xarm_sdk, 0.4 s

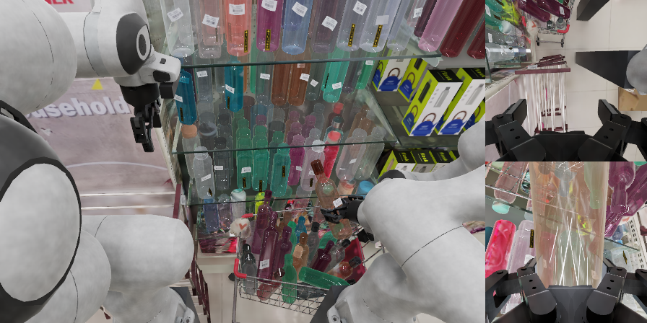R 383 -269 -111, 62 44 -65, -59 81 -2, 63. L 316 252 280, -7 -1 -100, -100 0 7, 85. Camera -215 48 768, 68 -1 -74, -1 -100 0
right.set_servo_cartesian([382.8, -268.8, -110.7, -178.6, 49.7, -143.0])
right.set_gripper_position(635)
left.set_servo_cartesian([316.4, 252.1, 280.4, 176.1, -0.7, -90.2])
left.set_gripper_position(850)

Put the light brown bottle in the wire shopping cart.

right.set_servo_cartesian([376.5, -271.6, -270.0, -177.6, 35.3, -145.0])
right.set_gripper_position(240)
